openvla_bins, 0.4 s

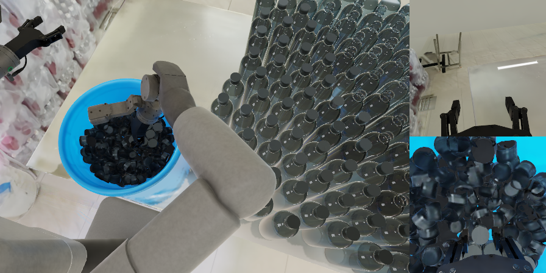R -218 5 786, -47 44 77, -27 -90 35, 36. L -435 -313 735, 42 -75 51, 90 40 -17, 72. Camera 799, -1 -36 -93

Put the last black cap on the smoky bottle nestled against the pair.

128 130 132 128 128 128 129 128 128 128 128 128 128 255
